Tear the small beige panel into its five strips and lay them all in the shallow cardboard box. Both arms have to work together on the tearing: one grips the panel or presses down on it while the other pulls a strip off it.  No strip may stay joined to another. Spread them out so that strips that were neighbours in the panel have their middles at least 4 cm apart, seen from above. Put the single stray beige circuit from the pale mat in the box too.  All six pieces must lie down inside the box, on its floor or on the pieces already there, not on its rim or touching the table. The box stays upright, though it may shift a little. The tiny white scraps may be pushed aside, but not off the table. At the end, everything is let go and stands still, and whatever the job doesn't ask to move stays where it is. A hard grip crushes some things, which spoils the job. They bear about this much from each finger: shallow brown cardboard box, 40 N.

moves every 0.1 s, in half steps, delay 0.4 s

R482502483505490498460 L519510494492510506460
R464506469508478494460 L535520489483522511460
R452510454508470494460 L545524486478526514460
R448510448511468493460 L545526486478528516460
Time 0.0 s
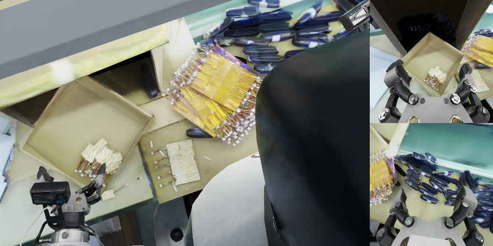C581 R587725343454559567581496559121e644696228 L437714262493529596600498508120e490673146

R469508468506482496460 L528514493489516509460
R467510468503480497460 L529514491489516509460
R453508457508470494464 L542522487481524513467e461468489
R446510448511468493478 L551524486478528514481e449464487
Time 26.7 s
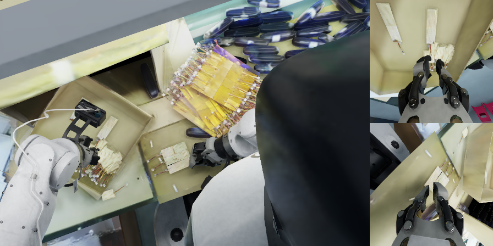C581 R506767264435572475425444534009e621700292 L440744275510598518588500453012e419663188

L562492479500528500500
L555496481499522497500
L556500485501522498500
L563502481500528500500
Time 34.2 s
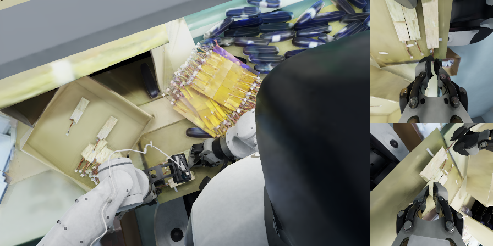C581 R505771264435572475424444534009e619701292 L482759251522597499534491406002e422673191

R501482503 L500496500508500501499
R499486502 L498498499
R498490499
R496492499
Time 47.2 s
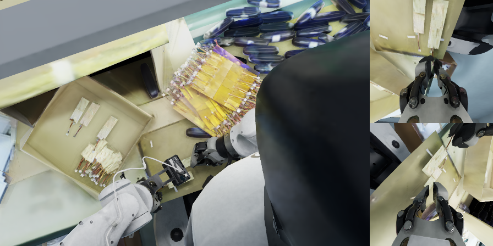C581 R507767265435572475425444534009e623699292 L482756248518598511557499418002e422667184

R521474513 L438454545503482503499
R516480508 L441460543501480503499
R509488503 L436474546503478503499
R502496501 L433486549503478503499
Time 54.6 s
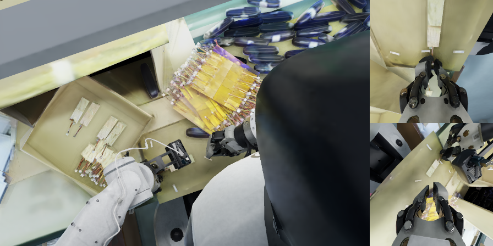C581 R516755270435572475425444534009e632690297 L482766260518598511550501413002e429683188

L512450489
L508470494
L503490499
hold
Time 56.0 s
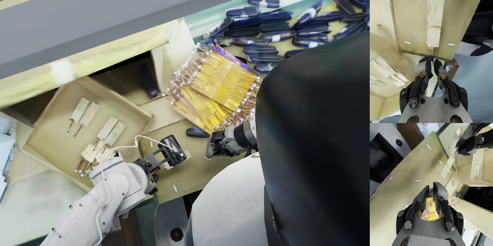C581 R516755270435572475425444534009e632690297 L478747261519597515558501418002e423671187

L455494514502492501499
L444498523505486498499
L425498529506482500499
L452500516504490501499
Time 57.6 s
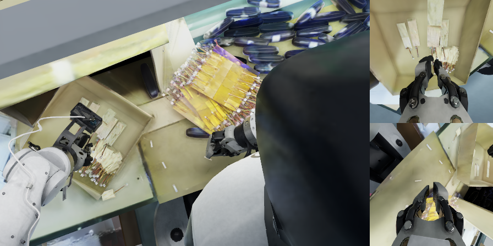C581 R516755270435572475425444534009e632690297 L434744280513592537584509447002e416651187

L497526501
L499508502500500500514
L499500502500500500511e505508498
L500474500500500500507
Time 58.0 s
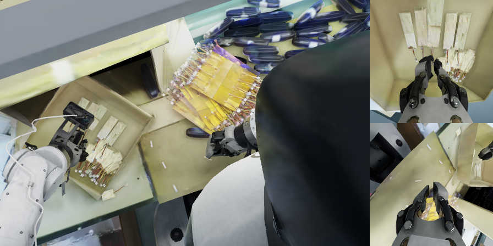C581 R516755270435572475425444534009e632690297 L431754282512591539587509452002e419662186

L501448498
L497460501
L498488499
hold
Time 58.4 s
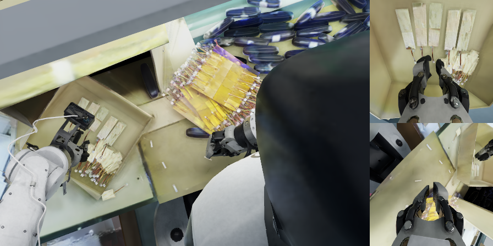C581 R516755270435572475425444534009e632690297 L431754282512591539587508452011e420664186

hold
hold
hold
R483500494494514494509 L500478494
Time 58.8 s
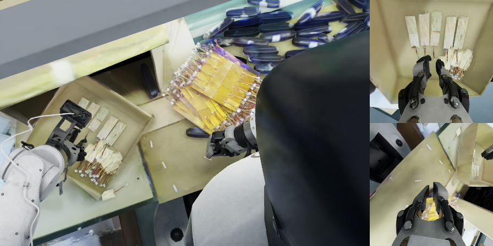C581 R516755270435572475425444534009e631690297 L430749282512591539587509452012e418658186

R466500488488526485509 L501458490499500497500
R458496480487524487506 L498440489499502497500
R462498483489522490500 L495434484499502497500
R469500485491520490500 L494444481
R469500485491518490500 L481456462495504502540
R467500485489520490500 L476456452495502496540
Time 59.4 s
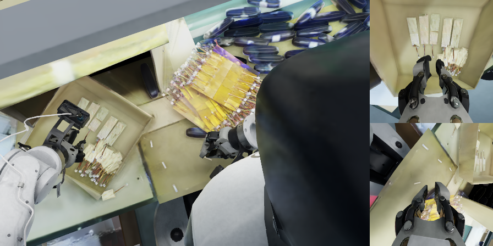C581 R512755268438576480426453548018e626695295 L431741281514591539588506453012e416645189

R468500487488520492500 L469456456496502499540
R469500485491520490500 L464468452498500499540
R468502487491520489500 L459476446498500499540
R468500483488518492500 L457482445498500499540
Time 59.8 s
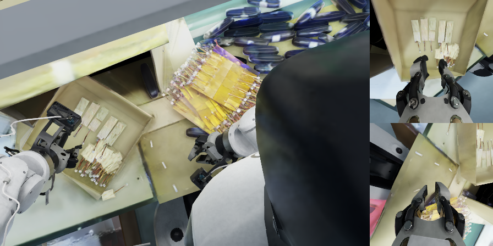C581 R506755265442580484431463562018e617701293 L428730275517591538587503451044e417618197

R458506481490518492500 L455484445500498500534
R446510478491518490500 L454488442500498500520
R446508473491516490500 L455490445498498499507
R441512474492516493500 L458488450
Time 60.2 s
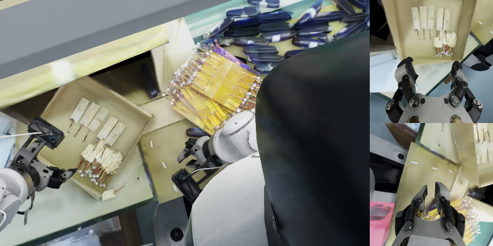C581 R500755263445583486438471573018e608706290 L423725266519591536587502450093e422607197

R436516470492514493500 L460488450
R434520469492514491500 L460488450498500499500
R456512479496510494500 L471492467
R459512478496508494500 L475494479
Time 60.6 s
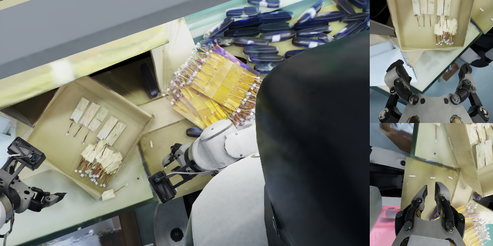C581 R490757259449585488447480582018e596709285 L415722255520591536587500450119e425601196

R455516478494510494500 L483496482
R453514476493510496500 L483496482
R462512483495508496500 L486496485
R469508485497506497500 L487496487
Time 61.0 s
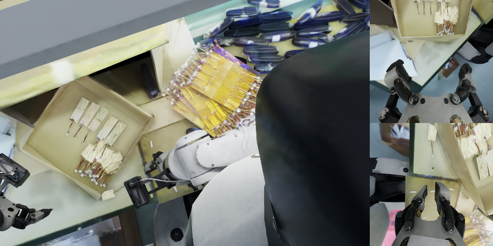C581 R478760254453588489454487588018e582710279 L409720247521591535587499450119e427599195

R476504490499506497500e471488499 L492498493
R480504489499504497500e475488504 L496498499
R481504494498502499500
R483502494
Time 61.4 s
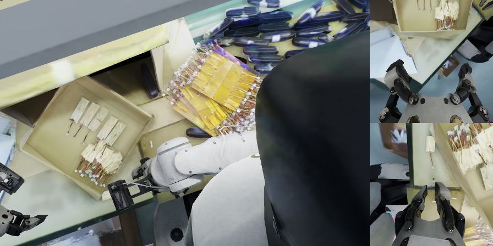C581 R470763250456589489459491591018e573709275 L407720243521591535587499450119e427599195

R487502495498502499500
R487500494498504499500
R487500494
R487502494498502499500e483488507
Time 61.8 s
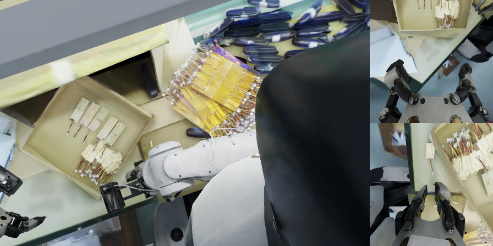C581 R467764248457589489462493592018e569708274 L406720243521591535587500450119e427599195

R491502497e487490508
R495498502
R496498499
R496498499
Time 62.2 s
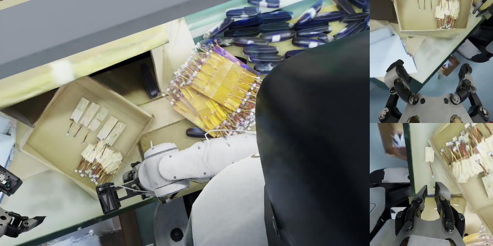C581 R465764247457590488463494593018e567707274 L406720243521591536587500450119e428599195

hold
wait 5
R494512500508500503500
R487524502513500506500
R491528497513498506500
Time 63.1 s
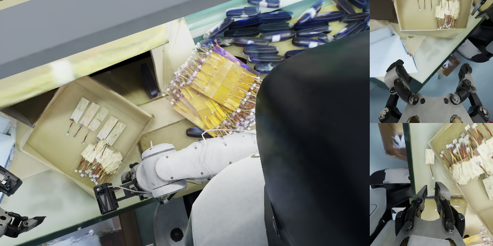C581 R464764247457590488464495593018e566706274 L406720243521591535587500450119e428599195

R497518497508500503500
R496514494
R493514496
R497514497
R499510497
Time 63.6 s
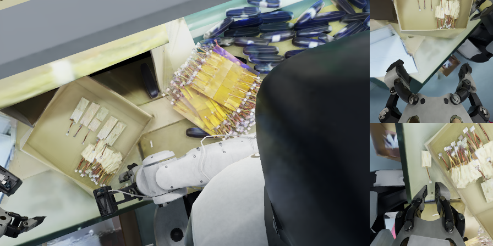C581 R461768248453588496464486592018e565706274 L406720243521591535587500450119e428599195

R498510495
R498512495
R499512497
R499510497
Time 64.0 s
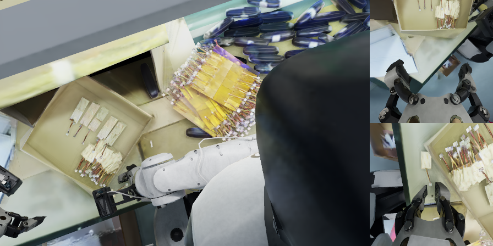C581 R460771248453588496465485592018e564706272 L406720243521591535587500450119e428599195

R503510499
R505508498
R507508498
R507508498
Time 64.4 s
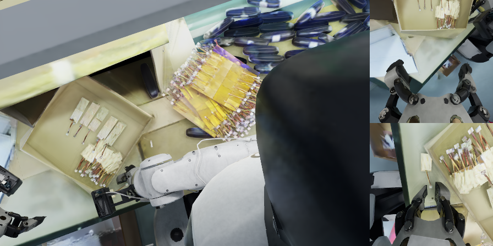C581 R459772248453588496464485592018e563705272 L406720243521591535587500450119e428599195

R507508498
R507508498
R506508500
R506508500
R507508498
R507508498
R506508500
R506508500
R507508498
R506506500499500497482
R506506500498500499482
R504504501500500500493
R504504501
R504502499501486498500
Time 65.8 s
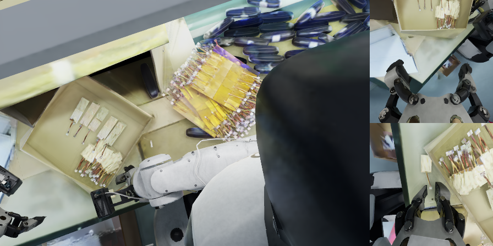C581 R458772247452588496464485592013e563705272 L406720243521591535587500450119e428599195

R504500499501470498500
R503500503500466500499
R502500505500468500499
R502500505500468500499
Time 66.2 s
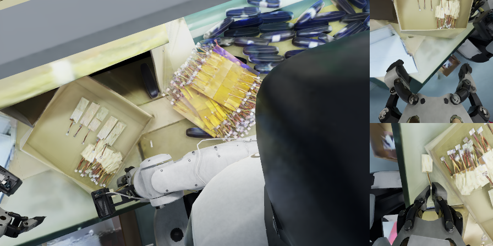C581 R459772247453588494460485590003e563705273 L406720243521591535587500450119e428599195

R502500507502468501499
R502500507503468499499
R502498507503468499499
R505484510502478501499
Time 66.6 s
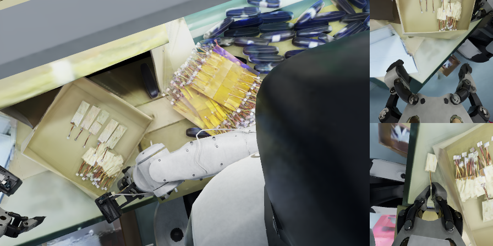C581 R461772246456588481438486577002e562702277 L406720243521591535587500450119e428599195

R507472511502484501500
R509450510499492502500
R513436513
R506456508
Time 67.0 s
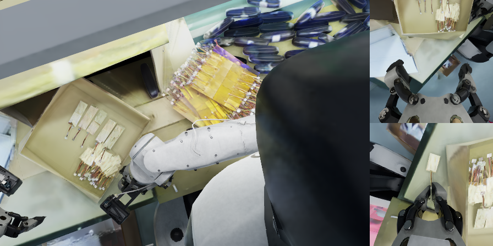C581 R463772247461588473424486563002e560699281 L406720243521591535587500450119e428599195

R497482501
R498496499
R500496500
R498496499
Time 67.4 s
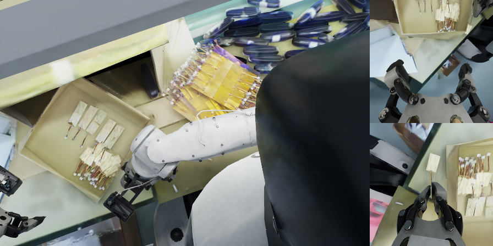C581 R466763249463588471421486559002e562698285 L406720243521591535587500450119e428599195

R498496499
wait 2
R500474500
R500450500
R492420506
R490402511
R471430530499508502500
R456468548496518501500
